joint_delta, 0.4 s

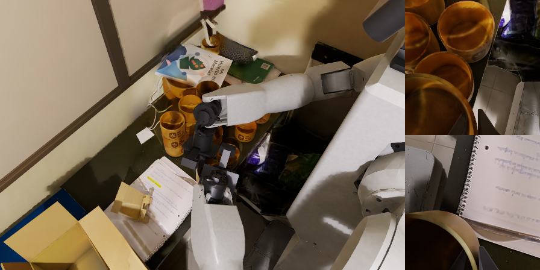R joints -33 -31 60 105 21 -43 77, 428 52 144, -11 37 -92, 97 26 -1, 8. L joints -4 38 -35 -125 -4 48 40, 358 20 147, 24 -61 -75, -95 -32 -5, 8. Camera 134 404 974, 36 -46 -82, -79 -62 0

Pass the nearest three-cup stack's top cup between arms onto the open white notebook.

R503501496500503494499520 L499499501499503502495492
